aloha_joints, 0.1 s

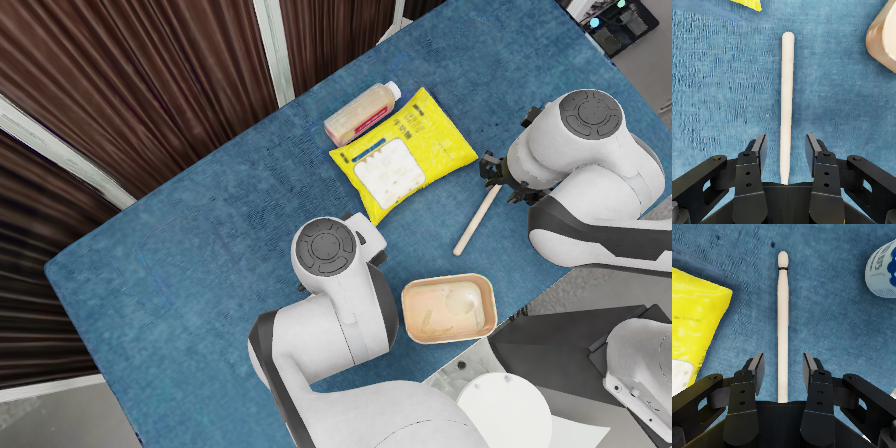R joints -1 -5 9 -156 2 151 29, 398 -195 106, 0 0 -100, -92 -38 0, 36. L joints -1 4 -12 -145 2 149 27, 447 150 102, 0 0 -100, -100 -8 0, 36. Camera 362 194 1007, 17 -12 -98, -57 -82 0
[-0.014, 0.068, -0.207, -2.539, 0.032, 2.604, 0.463, 0.42, -0.023, -0.080, 0.165, -2.722, 0.029, 2.642, 0.509, 0.42]

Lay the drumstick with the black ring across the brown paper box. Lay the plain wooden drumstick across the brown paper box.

[-0.012, 0.072, -0.207, -2.544, 0.034, 2.614, 0.482, 0.42, -0.034, -0.065, 0.172, -2.720, 0.029, 2.653, 0.507, 0.42]
